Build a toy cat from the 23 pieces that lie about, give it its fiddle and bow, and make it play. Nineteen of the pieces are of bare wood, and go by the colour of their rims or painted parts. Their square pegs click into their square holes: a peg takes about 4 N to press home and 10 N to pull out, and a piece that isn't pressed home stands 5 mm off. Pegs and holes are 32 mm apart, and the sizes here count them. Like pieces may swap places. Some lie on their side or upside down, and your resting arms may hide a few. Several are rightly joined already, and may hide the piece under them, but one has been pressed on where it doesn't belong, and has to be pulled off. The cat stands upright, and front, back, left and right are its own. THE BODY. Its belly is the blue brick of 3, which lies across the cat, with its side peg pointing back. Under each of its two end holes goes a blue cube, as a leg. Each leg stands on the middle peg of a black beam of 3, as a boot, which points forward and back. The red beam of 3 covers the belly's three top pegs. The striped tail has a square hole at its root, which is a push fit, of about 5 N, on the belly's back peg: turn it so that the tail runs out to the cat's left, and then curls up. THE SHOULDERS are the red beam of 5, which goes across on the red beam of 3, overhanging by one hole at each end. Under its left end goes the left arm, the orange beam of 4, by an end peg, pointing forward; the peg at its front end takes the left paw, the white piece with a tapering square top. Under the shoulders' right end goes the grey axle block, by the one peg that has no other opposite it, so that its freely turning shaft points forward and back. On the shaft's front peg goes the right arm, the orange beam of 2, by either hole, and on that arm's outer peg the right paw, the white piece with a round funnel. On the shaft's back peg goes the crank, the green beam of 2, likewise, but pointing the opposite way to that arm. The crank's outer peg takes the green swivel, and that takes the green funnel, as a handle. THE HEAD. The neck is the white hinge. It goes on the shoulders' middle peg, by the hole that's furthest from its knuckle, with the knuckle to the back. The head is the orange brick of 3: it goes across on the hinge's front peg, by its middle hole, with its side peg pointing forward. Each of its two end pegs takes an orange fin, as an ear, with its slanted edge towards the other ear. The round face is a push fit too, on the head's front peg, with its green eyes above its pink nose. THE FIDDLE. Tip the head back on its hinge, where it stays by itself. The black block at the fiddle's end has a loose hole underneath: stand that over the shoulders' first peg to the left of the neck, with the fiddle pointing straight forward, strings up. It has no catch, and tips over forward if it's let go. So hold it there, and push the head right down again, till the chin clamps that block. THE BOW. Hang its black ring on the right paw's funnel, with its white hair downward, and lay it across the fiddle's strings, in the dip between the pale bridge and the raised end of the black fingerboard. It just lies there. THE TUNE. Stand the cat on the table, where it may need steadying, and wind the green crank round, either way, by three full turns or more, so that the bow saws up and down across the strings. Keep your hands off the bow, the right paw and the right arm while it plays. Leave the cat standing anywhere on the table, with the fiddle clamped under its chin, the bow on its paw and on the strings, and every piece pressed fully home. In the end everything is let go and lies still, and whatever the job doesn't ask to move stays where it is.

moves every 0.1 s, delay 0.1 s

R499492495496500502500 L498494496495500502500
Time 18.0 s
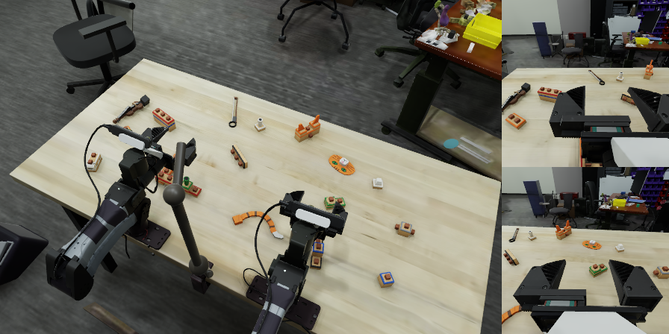C551 R546730407543506590590496457093 L444719465545500589589500455093

R498484490492501504500 L496487491490500505500
R495466481484502509500 L491472482482500509500
R492452474478503512500 L487462475475500512500
R491451467471504515500 L484463469467500515500
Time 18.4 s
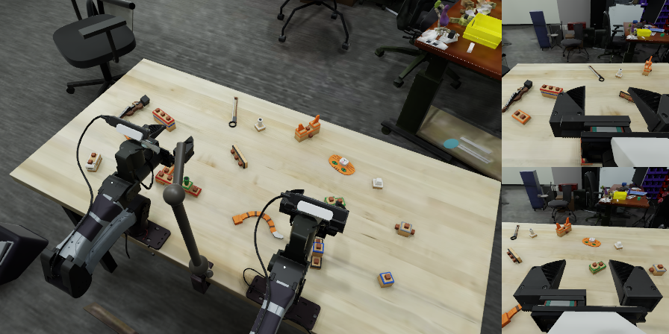C551 R544718403543518589590496457093 L442708461545513588589500455093

R491460462465505517500 L483474465461500518500
R490477461464505517500 L484489464460500518500
R490487461465504516500 L484498463461500517500
R490499463469504514500 L484506465466500514500
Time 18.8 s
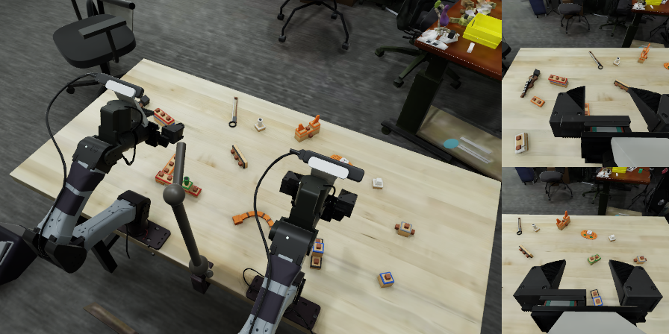C551 R542698396542543580589497455093 L439692456540542581589500455093

R490501465474503512500 L485506468472500512500
R492502471480503510500 L488506472478500509500
R493501475484503508500 L491504475483501506500
R493500481488502506500 L494502481487501504500
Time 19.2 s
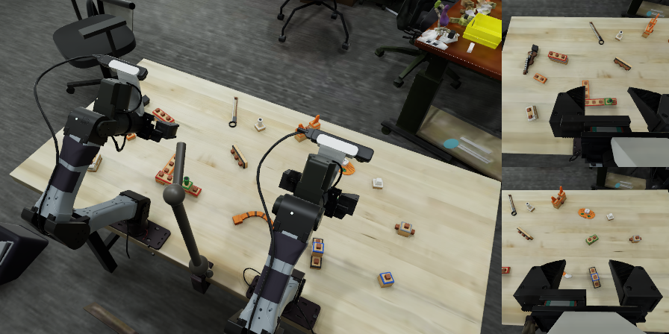C551 R540693389538563567589496454093 L436691450533565568590500456093

R494499485491501504500 L495500484490501503500
R497501488494502503500 L498500489493501502500
R498501491496501502500 L499500492496501501500
R499501494497501501500 L500501494
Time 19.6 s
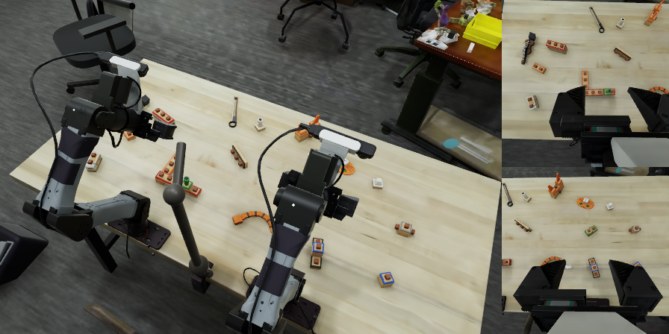C551 R539692386536570562588496453093 L434691447531572562590499456093

R499499496 L500499496
R499498498 L500498497
R500497498 L500498497
R500497498 L500497497
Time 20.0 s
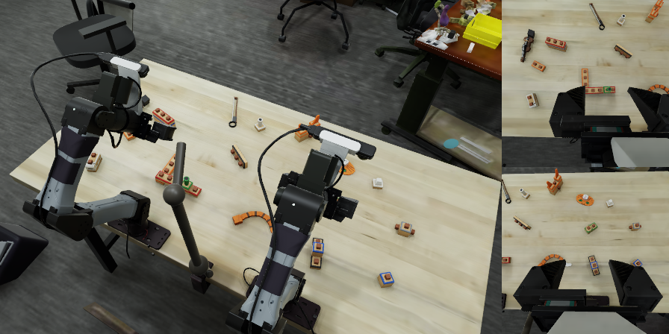C551 R539693385536572560588495453093 L434692446530574560590499456093

R500497498 L500497498
R500497498 L500497498
R500497498 L501497498
R500497498 L501497498
R500497498 L501497498
R500497498 L501497498
R500497498 L501497498
R500497498 L500497498
R500497498 L500497498
R500497498 L501497498
R500497499 L501497498
L501497498
L501497498
L501497498
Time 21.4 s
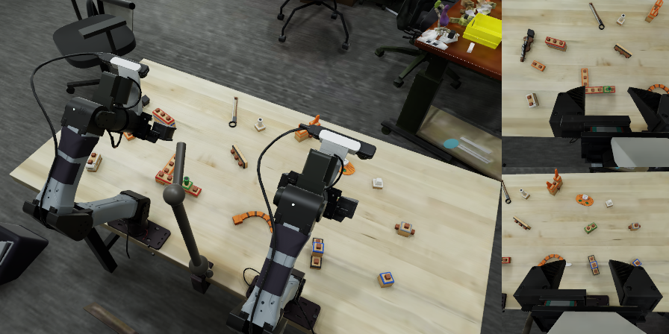C551 R539692385536571560588495453093 L434692446531574560590499456093

L501498499
hold
hold
hold
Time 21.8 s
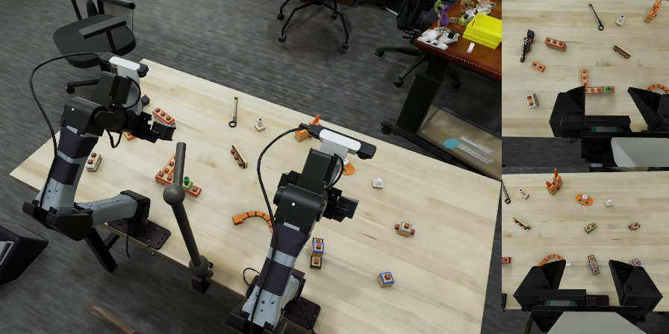C551 R539692385536572560588495453093 L434691446531573561590498456093

hold
R496503504499496498500 L500491500
R492504507497491497500 L500482500
R483510516494482495500 L500476500
R478516524492477493500 L500478499
R465525536490468493500 L500489498
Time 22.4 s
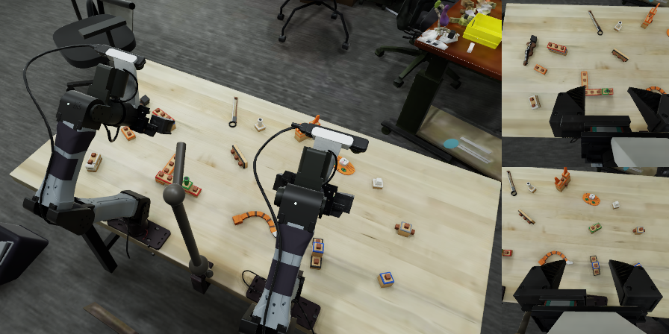C551 R533694388528573562594491468093 L434683446532572562590499456093

R457531545491464494500 L499498497497500501500
R449534549494463498500 L499505497497500501500
R441534550497463502500 L499505498
R433533546501462507495 L500503499
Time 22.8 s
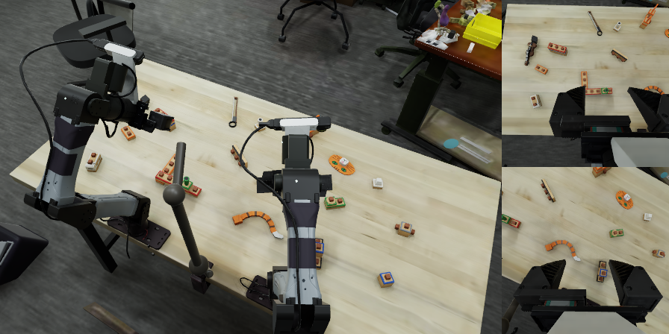C551 R522703399510580559599486502093 L434681446532573561590498456093

R428532543504461510495 L500503500
R424532539506460513489 L500502500
R421530536508460515491 L500502500
R419528535510460516489 L500502500
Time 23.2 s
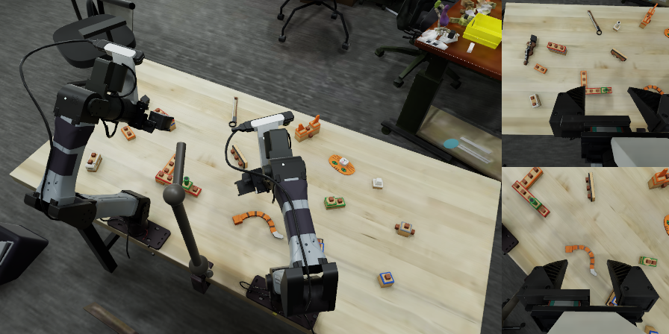C551 R504717410483583553592495538083 L434682445532573561590498456093

R418528534512460517493 L500502500
R418526535514462517489 L500502501
R418524535516464517492 L500502501
R422520536517468515494 L500502501
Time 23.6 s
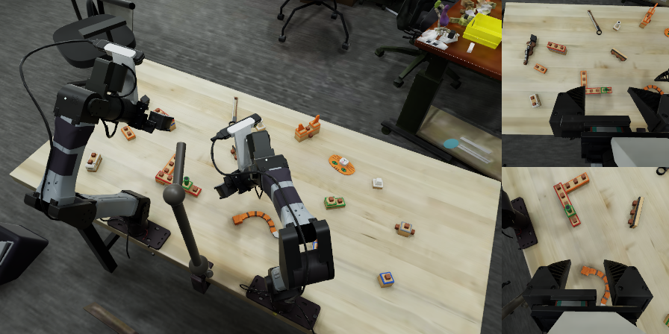C551 R480733421451576543570505571068 L434682445532573561590498456093

R427518535518471513500 L500502501
R437513532517477511500 L500502501
R446509528516481510500 L500502500
R457503524514485509500 L500502501
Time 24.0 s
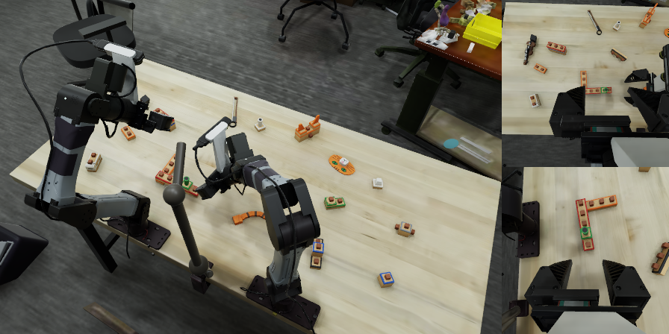C551 R462745430437569536552503585066 L434682445532573561590498456093

R465498521513488508500 L500502501
R473497515511491507500 L500502501
R479499509508493506500 L500502501
R484499505506495505500 L500502500
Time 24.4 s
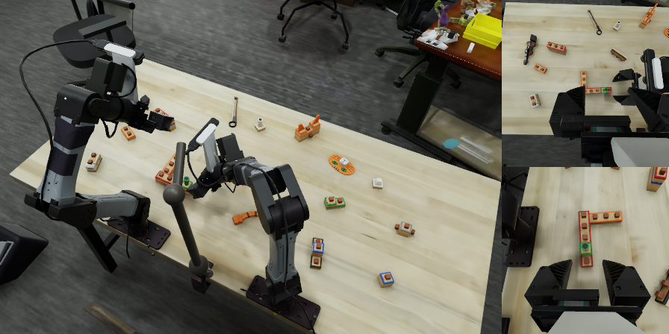C551 R455748436433564537547498588066 L434682445532573561590498456093

R487500503504495504500 L500502500
R490499501503496503500 L500502500
R493499500502496503500
R494498499502497503500 L500502501
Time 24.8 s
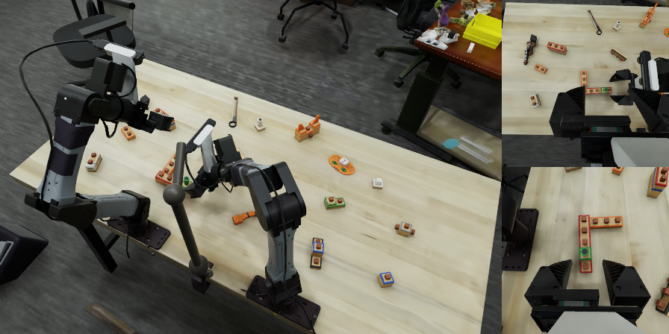C551 R453749437431562537545497589066 L434682445532573561590498456093

R495497499502497503500
R495497499502497503500 L500502500
R496499498501497502500 L500502500
R496499497501497502500
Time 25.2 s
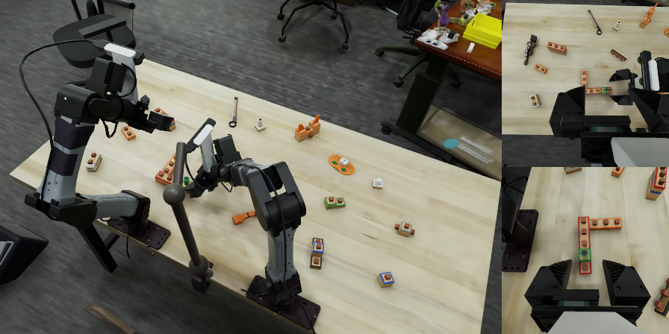C551 R452749437431562538545496589066 L434682445532573561590498455093

R496499497501497502500
R496499497501497502500
R496500497501497502500
R496500497501497502500
R496499497501497502500
R496500497500497502500
R496500497500497502500
R497500497500497502500
R497500497500497502500
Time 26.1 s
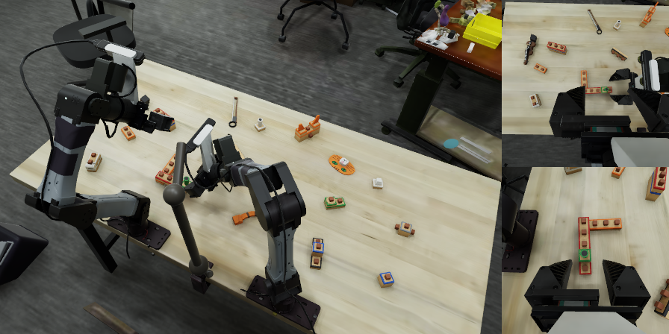C551 R452749437431561538545496589066 L434682445532573560589498455093

R496500497500497502500
R496500497500497502500
R497500497500497502500
R497500497500497502500
R496500497500497502500
R496500497500497502500
R496500497500497502500
R497500497500497502500
R496500497500497502500
R492505499501497502500
R487510500501496503500
R484514501501496503500
R483515502501497503500
R484512503501497503500
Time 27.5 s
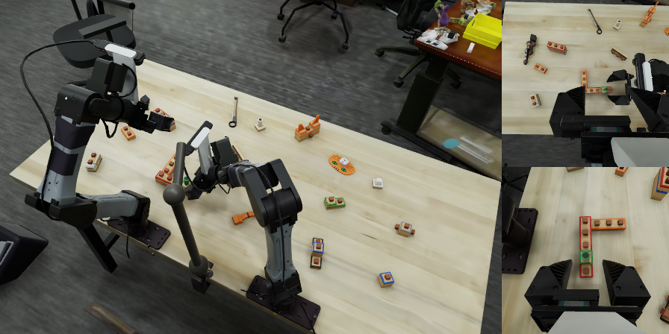C551 R450753438430562537543496590066 L434682445532573560589498455093

R486509504502498503500
R488507505502499503500
R489504506502499503500
R491503506502500503500
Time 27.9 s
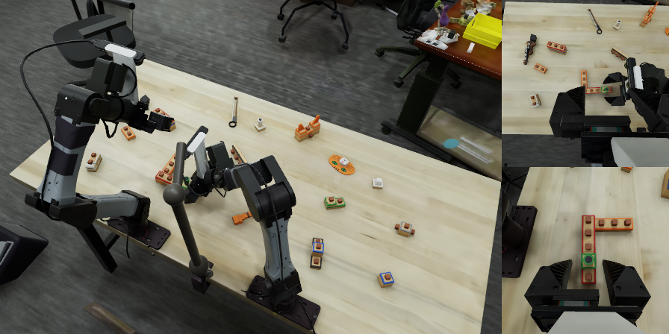C551 R446758438429561535542497591066 L434682445532573560589498455093

R492503506
R494500505
R496498505
R497497504
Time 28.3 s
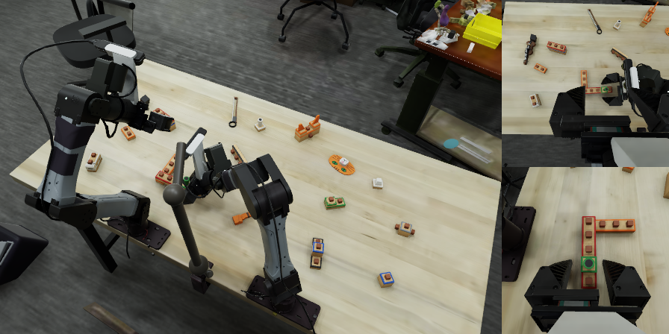C551 R445760438428560535542497591066 L434682445532573560589498455093

R498497504
R498498503
R498498503
R498498503
R498498503
R498498503
R498498503
R499499502
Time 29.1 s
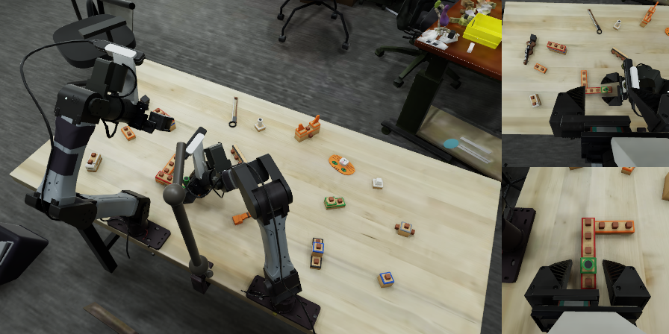C551 R444759439428560536542496591066 L434682445532573560589498455093

hold
hold
hold
R500501500500500500460
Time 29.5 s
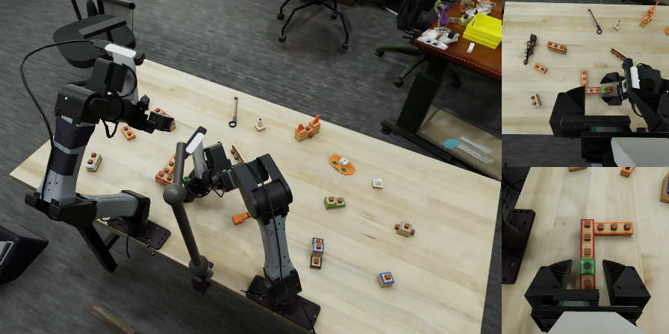C551 R444759440428559536542496591066 L434682445532573560589498455093

R500501500500499500460
R500501499499500500460
R500501499499500500469
R500501499499499500470
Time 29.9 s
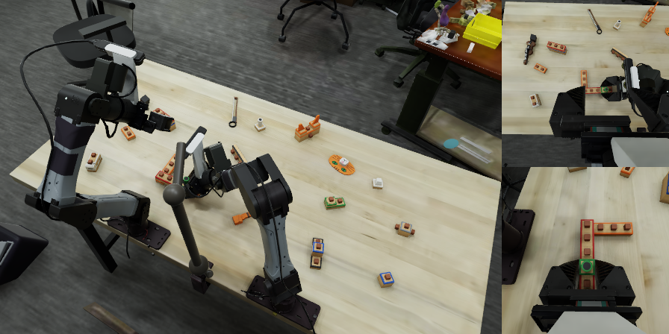C551 R444759440428559536542496591031 L434682445532573560589498455093

R500501499499499500470
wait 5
R501501498
R501501498
R501501498
R501501498
R501501498
R500501498
R500501497
R500501497
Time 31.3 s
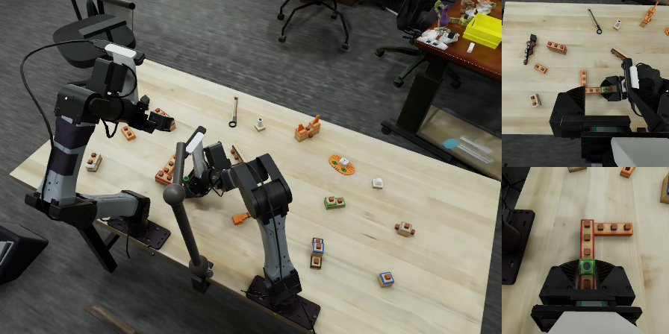C551 R444759440428559536542496591031 L434682445532573560589498455093

R500501497
R500501497
R500501497
R500501498
R500501498
R500501498
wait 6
R501492499 L505500504500498496500
R501483499 L510499508499495491500
R507467504503504497490 L519498515497491481500
R513452508507508496490 L526494522497487473500
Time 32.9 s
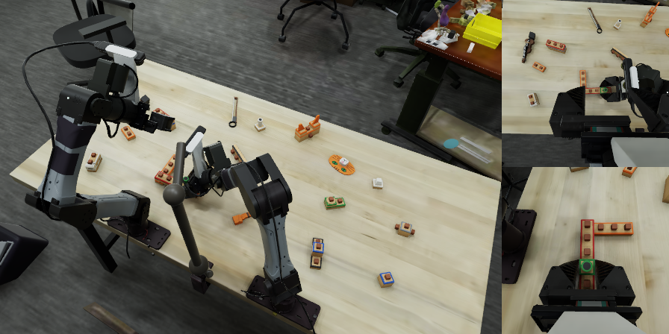C551 R444758439428560534541497591031 L435684446532574559590495458093

R532445525513516492490 L535493528491484466500
R547442544520524490490 L541490532487482462500
R558445555524530487490 L544489535479480465493
R566449560526533485490 L545492536471480468493
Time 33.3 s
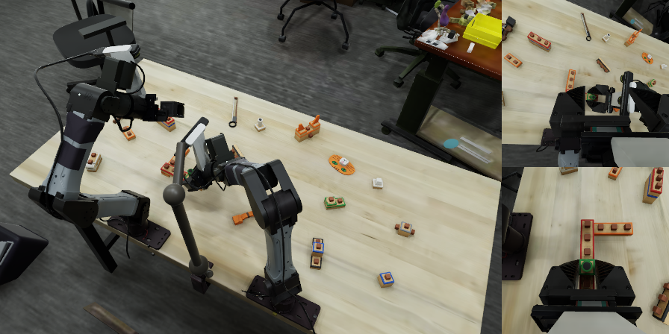C551 R453747443439563549553486584031 L444684455545570556589461477090

R563452557525533485490 L543497533465480475487
R559452553525531486490 L541499528463480480490
R552452548524528489490 L539516522462480488487
R548448545523525491490 L537531515460480493492
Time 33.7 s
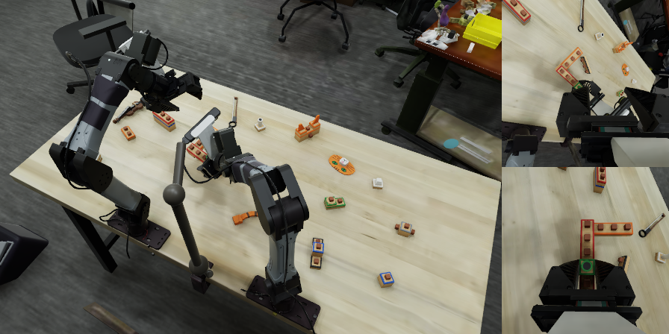C551 R466743453461563567567469568031 L455687468549578540583444508076

R539446540523521494490 L531549511466483498492
R532444537522518496490 L526560510472486500500
R524447531521514497490 L522556508481490501500
R519449528519512498490 L522550510488493500500
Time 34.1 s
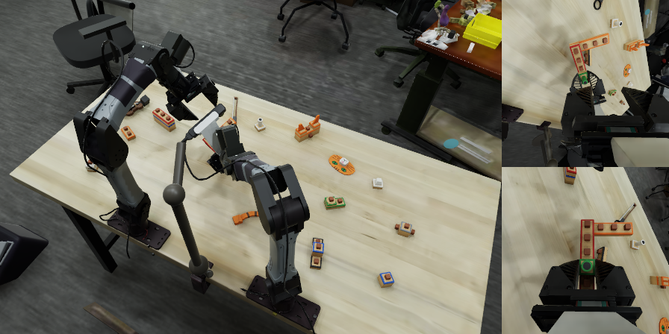C551 R475741459477561576572458555031 L464704473545588518579452538066

R515452524518510500490 L521538512494495499500
R512454521517508501490 L519531510498497499500
R510456520516507501490 L517521509
R509457518515506501490 L514517507
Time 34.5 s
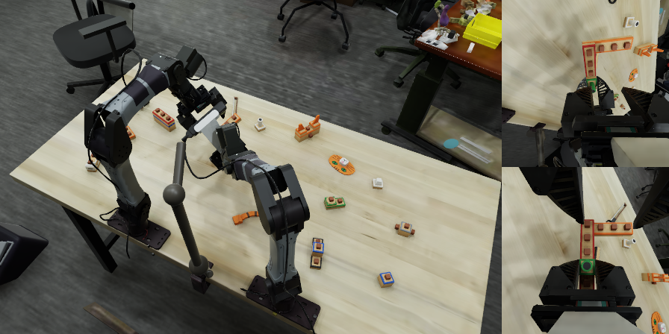C551 R477740461482559579573455551031 L469717475544589513578455544066

R508458518515506501490 L511514506
R508458518515506502490 L508514504
R508458517515506502490 L505511503
R508458517514506502490 L503509502
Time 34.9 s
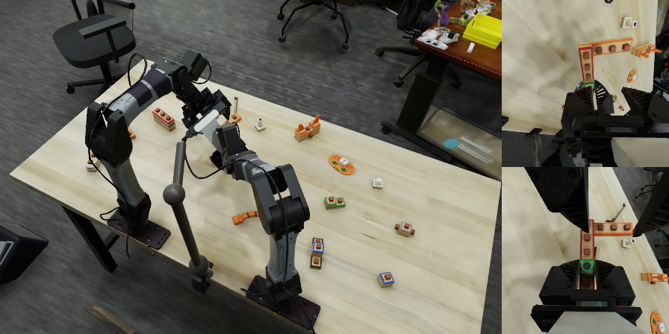C551 R477739461482558579573454550031 L472720476546588514577453543066

R508459517514506502490 L501507501
R508459517514506502490 L501507499498499501500
R508458517514506502490 L500508499497499502500
R508459517514506502490 L500507498497499502500
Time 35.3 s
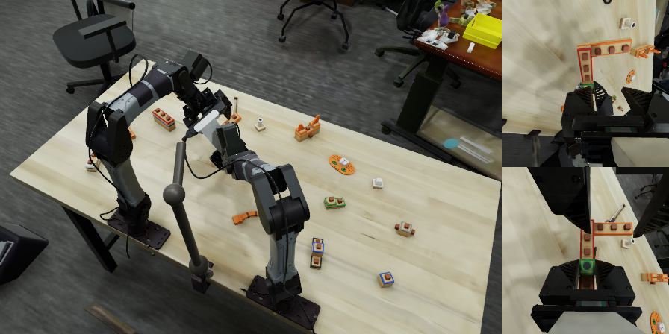C551 R477739461482558579573454550031 L473720477546588515577453543066

R508459517514506502490 L500505499
R508459517514506502490 L500504498
R508458517514506502490 L500503498
R508459517514506502490 L500503498
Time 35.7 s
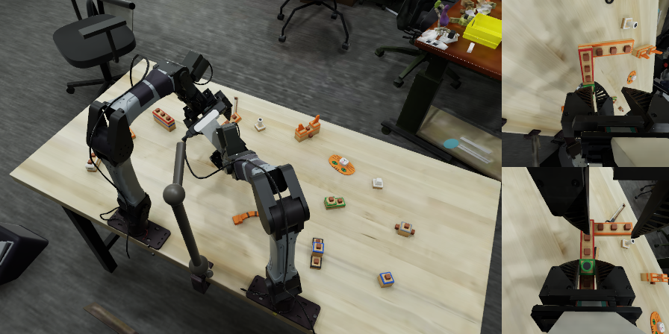C551 R477739461482558580573454550031 L473721477545588514577453544066

R507460516514505502490 L500503498
R506464514513505502490 L500503498
R505466513512504501490 L500503498
R505467512511504501490 L500503498
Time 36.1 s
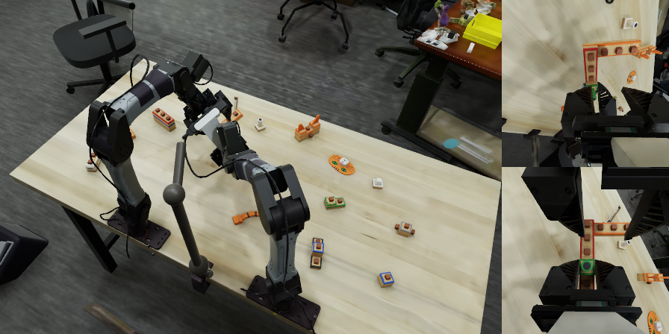C551 R478737463483556581574453548031 L473722477545588514577454544066

R505468511511504501490 L499501499
R505468511511504502490
R505468511511504502490
R504468511511504502490
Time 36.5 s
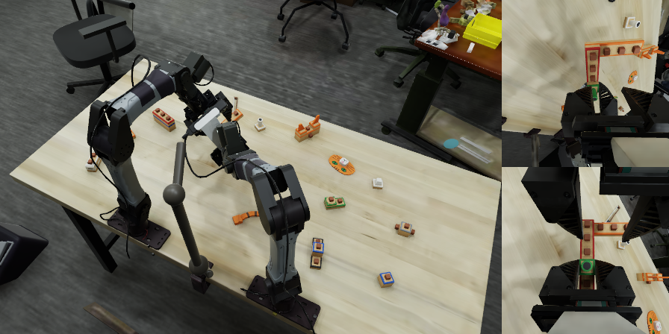C551 R478737463483556581574453547031 L473722476545588513577455545066

R504468511511504501490
R504468511511504501490
R504468511511504502490
R504468511511503502490 L500498501
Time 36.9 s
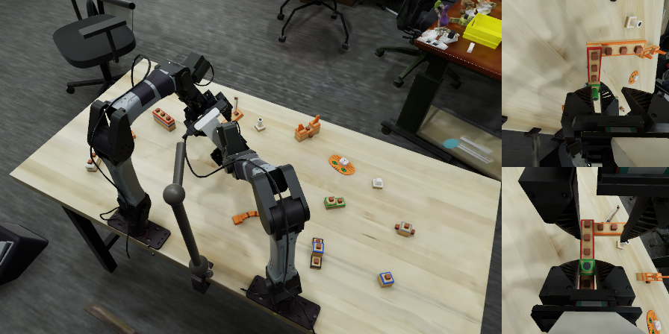C551 R478737463484556582574453547031 L473723476544589512577455545066

R504468511511503502490 L500498501
R504468511510503502490
R504468511510503502490
R503468511510503502490
R503469510510503502490
R503469510510503502490
R503469510510503502490
R503470510510503501490
R503470510510503501490
R503469510510503502490
R503469510510503502490
R503469510510503502490
R503470510510503501490
R503469510510503501490 L503506500499500499500
R503469510510503502490 L505514500497499499500
R503469510510503502490 L507520499495498498500
R503469510510503502490 L508528498492498499500
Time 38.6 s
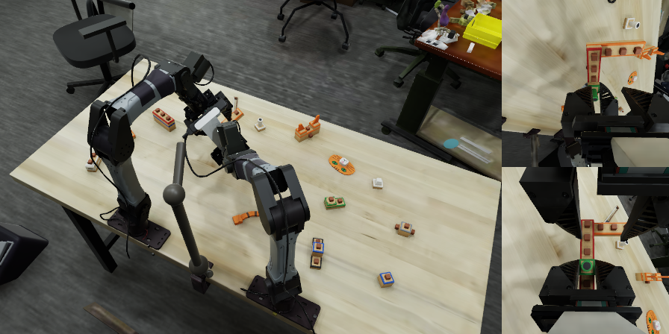C551 R479737463484555582575452547031 L473722477545589513577455546066

R503470510510503501490 L509531497492499499500
R503470510510503501490 L510529497492499498500
R503470510510503502490 L510525496494500498500
R503469510510503502490 L511521496495500498500
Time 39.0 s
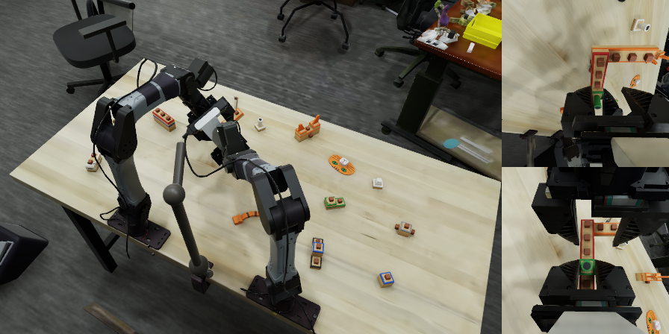C551 R479737463484555582575452547031 L475730477544589509576458550066

R503470510510503502490 L510520496496501498500
R503470510510503501490 L509520496497501498500
R503470510510503502490 L507519496497501499500
R503469510510503502490 L507517496497501499500
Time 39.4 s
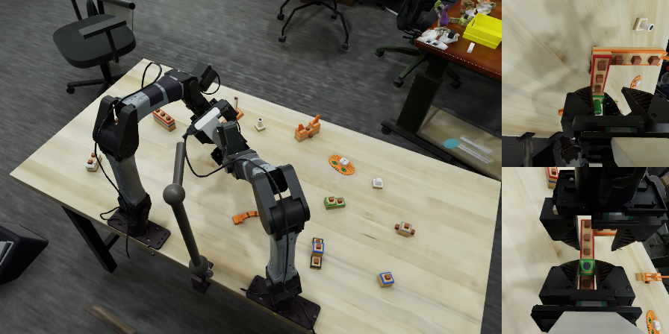C551 R479737463484555582575452547031 L477733477545589509575457550066

R503470510510503502490 L506514496497501499500
R503470510510503501490 L503512496497500500500
R503469510510503501490 L502511495496500500500
R503470510510503502490 L501511494496501500500
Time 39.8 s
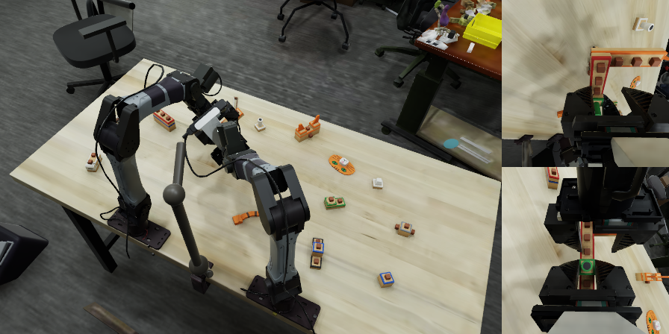C551 R479737463484555582575452547031 L478734478545589509575457550066

R503469510510503502490 L501511494497501500500
R503470510510503502490 L501510494497501500500
R503470510510503501490 L501510494497501500500
R503469510510503501490 L501510494497501500500
R503470510510503502490 L501510494497501500500
R503470510510503502490 L501510494497501500500
R503469510510503502490 L500509495497501500500
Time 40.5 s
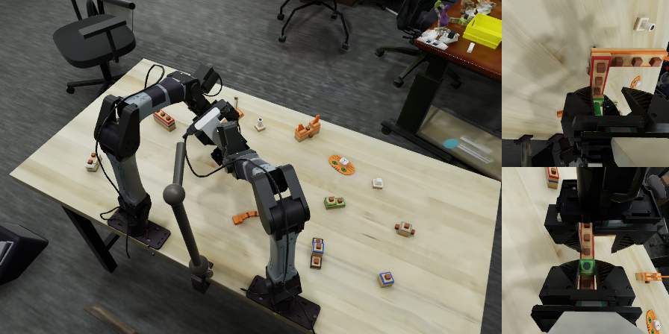C551 R479737463484556582574452547031 L479735477546589508575457550066

R502468511511503502490 L500507496
R502467511511503502490 L500505497
R502466512512503502490 L500505497
R502466512512503502490 L500505497
R502466512512503502490 L499505497
R502466512512503503490 L499505497
R502466512512503503490 L499505497
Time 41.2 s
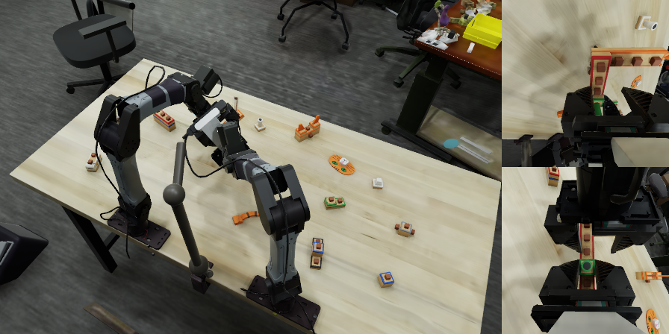C551 R479738462485556581574452547031 L479736477546588508575457550066

R501467511511503503490 L499505497
R501467511511503503490 L499505497
R501467511511502503490 L499505497
R500467511511502503490 L498504498
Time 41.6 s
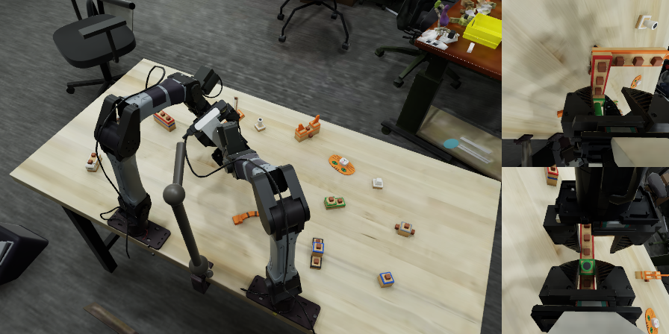C551 R479738463485556581574452547031 L479736477546588507575457551066

R500467511511502503490 L498503498
R500467511511502503490 L498503498
R500467511511502503490 L498503498
R500466511511502503490 L498503498499500501460
R500467511511502504490 L498503498499500501460
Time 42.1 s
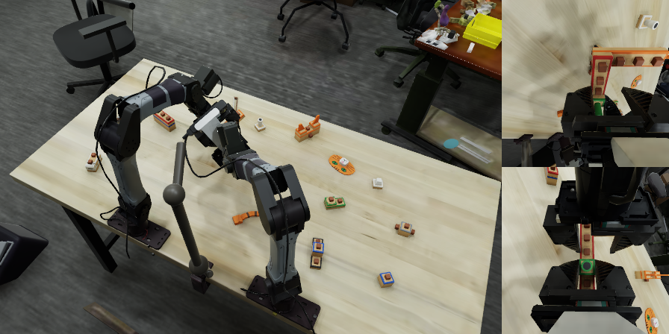C551 R481737463488556582574450545031 L479737476546589506575458551047

R497470510510501504490 L499501500500500501460
R492473509509499504490 L500500502500500500473
R492473509509499505490 L498501501500499501484
R490473509509499505490 L499500502500499501489
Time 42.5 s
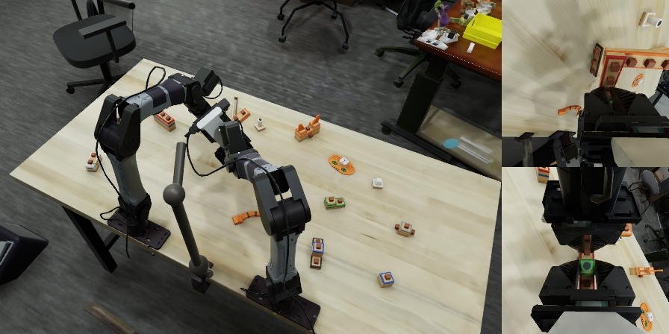C551 R483736463490555583575449543031 L479737476547588505575457551012

R490473509509499505490 L498501502500499501489
R490473509509499505490 L498501502501499501489
R490473509509499505490 L498501502
R490473509509499505490 L498501502
R491473508509499505490 L499501502
R491474508509499505490 L499501502
R491474508509499505490 L499501502
R491474508509499505490 L499501502
R491474508509499505490 L499501502
R491474508509499505490 L499501502
R491475508509499504490 L499501502500499501540
R491475508508499504490 L499501502500499501540
R490477507508498504490 L499500502501499501540
R484480504506494505490 L502498506502500499516
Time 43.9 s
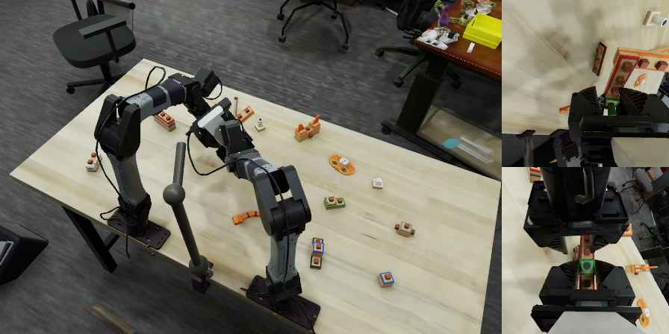C551 R485735465494553584576448538031 L478737474545589503575460552053

R483481504506494505490 L502498507503500499509
R481482503505493505490 L503498508503500499500
R480482503505493505490 L503498508504499499500
R480482503505493505490 L503498508503499499500
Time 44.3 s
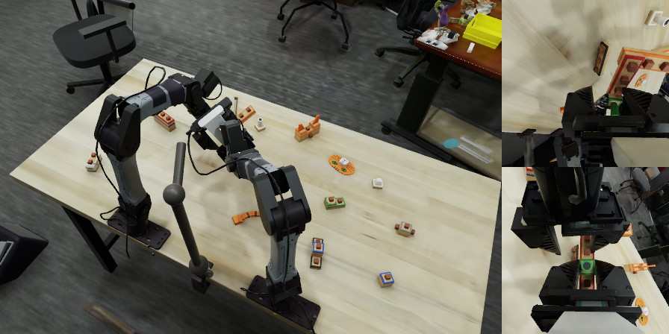C551 R485735465495553585576447537031 L478738474545589503576460552065

R480482503505493505490 L503498508503499499500
R480482503505493505490 L500492508503500499500
R481482503505493505490 L497486507503500499500
R481482503505493505490 L494480507503500499500
R483484502505493505490 L493476505504500499500
R485488501503494504490 L493478504504501499500
R487493499502495502490 L494481503503501499500
